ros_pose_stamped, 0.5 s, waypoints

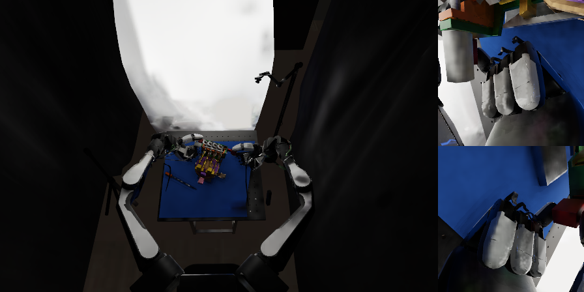R 531 -103 80, 58 82 -1, 5 -3 100, 24, tips 47 99 66, 49 48 71, 27 75 4, 40 74 -11, 54 71 -26. L 592 63 80, 81 -58 -6, -7 0 -100, 39, tips 28 -108 73, 29 -45 76, 13 -73 13, 26 -76 -3, 41 -77 -14. Camera -139 -24 1206, 53 0 -85, 0 -100 0
right_pose: {position: {x: 0.5307, y: -0.1029, z: 0.0799}, orientation: {x: 0.235, y: 0.669, z: 0.678, w: 0.194}}
right_gripper: {position: 0.0241}
right_thumb: {thumb_x: 0.0467, thumb_y: 0.0987, thumb_z: 0.0658}
right_index: {index_x: 0.0491, index_y: 0.0479, index_z: 0.0714}
right_middle: {middle_x: 0.0272, middle_y: 0.0748, middle_z: 0.0035}
right_ring: {ring_x: 0.0402, ring_y: 0.0744, ring_z: -0.0109}
right_little: {little_x: 0.0539, little_y: 0.0710, little_z: -0.0258}
left_pose: {position: {x: 0.5917, y: 0.0629, z: 0.0804}, orientation: {x: -0.344, y: 0.641, z: -0.616, w: 0.302}}
left_gripper: {position: 0.0395}
left_thumb: {thumb_x: 0.0283, thumb_y: -0.1085, thumb_z: 0.0731}
left_index: {index_x: 0.0288, index_y: -0.0448, index_z: 0.0757}
left_middle: {middle_x: 0.0133, middle_y: -0.0729, middle_z: 0.0135}
left_ring: {ring_x: 0.0263, ring_y: -0.0762, ring_z: -0.0025}
left_little: {little_x: 0.0414, little_y: -0.0769, little_z: -0.0145}

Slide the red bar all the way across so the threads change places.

right_pose: {position: {x: 0.5305, y: -0.1030, z: 0.0800}, orientation: {x: 0.235, y: 0.669, z: 0.678, w: 0.193}}
right_gripper: {position: 0.0000}
left_pose: {position: {x: 0.5931, y: 0.0647, z: 0.0805}, orientation: {x: -0.346, y: 0.640, z: -0.615, w: 0.305}}
left_gripper: {position: 0.0000}
left_thumb: {thumb_x: 0.0300, thumb_y: -0.1003, thumb_z: 0.0712}
left_index: {index_x: 0.0283, index_y: -0.0512, index_z: 0.0737}
left_middle: {middle_x: 0.0132, middle_y: -0.0729, middle_z: 0.0134}
